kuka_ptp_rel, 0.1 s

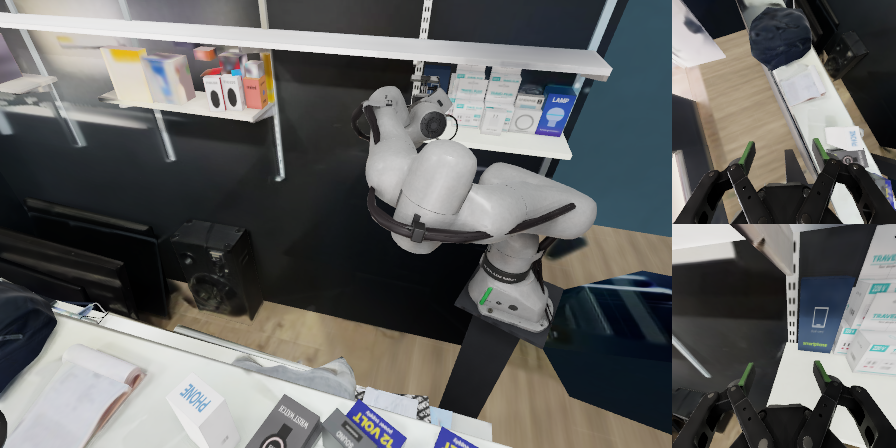R joints 78 74 -94 -143 140 171 -62, 466 -772 338, 55 -80 -25, -83 -56 -2, 91. L joints 5 -63 7 -159 0 127 11, 354 533 394, 51 -2 -86, 1 -100 2, 91. Camera -55 363 814, 47 -62 -63, -80 -60 0

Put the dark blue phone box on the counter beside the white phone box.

R: PTP_REL {A1 -1.74, A2 2.08, A3 0.01, A4 -0.24, A5 1.87, A6 -1.94, A7 -0.54}
